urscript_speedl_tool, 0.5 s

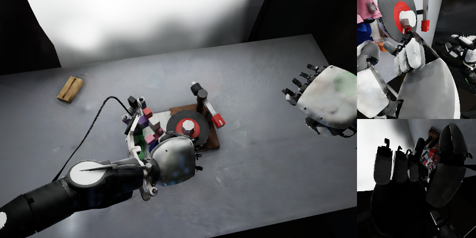R 271 447 233, -31 95 7, 66 26 -70, 35, tips 43 104 69, 46 44 74, 27 74 4, 40 74 -9, 51 73 -27. L -29 557 164, -1 100 -2, 98 1 21, 9, tips 36 -90 67, 34 -53 68, 12 -75 5, 24 -77 -10, 38 -77 -26. Camera 640, 0 90 43, 100 0 0

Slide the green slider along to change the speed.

speedl(in_tool([0.000, 0.000, 0.000, 0.00, 0.00, 0.00]), a=5) # right
rq_move(149) # right
set_thumb([0.000, 0.000, 0.000]) # right
set_index([0.000, 0.000, 0.000]) # right
set_middle([0.000, 0.000, 0.000]) # right
set_ring([0.000, 0.000, 0.000]) # right
set_little([0.000, 0.000, 0.000]) # right
speedl(in_tool([0.025, 0.001, -0.097, -0.20, -0.09, -0.35]), a=5) # left
rq_move(188) # left
set_thumb([-0.001, -0.007, 0.003]) # left
set_index([0.000, 0.002, 0.001]) # left
set_middle([0.000, 0.000, 0.000]) # left
set_ring([0.000, 0.000, 0.000]) # left
set_little([0.000, 0.000, 0.000]) # left
